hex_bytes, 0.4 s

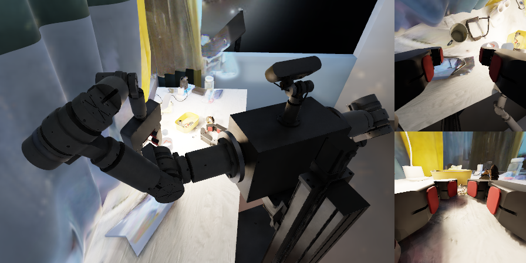R 42 961 1121, -69 8 72, 72 1 69, 7. L -224 761 721, -8 95 29, 53 -21 82, 106. Camera 981, 0 66 75, 100 0 0

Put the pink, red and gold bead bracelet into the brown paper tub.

94E7E17DB8077627F4FFF800800800800800800000
